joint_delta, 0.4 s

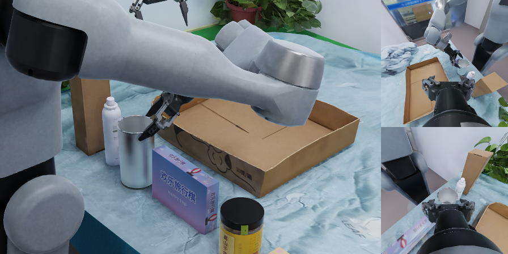R joints 3 62 -61 85 28 0 -74, 324 48 143, -51 50 -70, 70 71 -1, 101. L joints 131 42 -75 -76 -62 -17 73, 490 165 301, -17 -65 -74, -92 37 -11, 101. Camera -332 -904 809, 56 66 -50, 77 -64 0

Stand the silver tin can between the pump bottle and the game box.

R583468494464566533436500 L500500500500500500500499
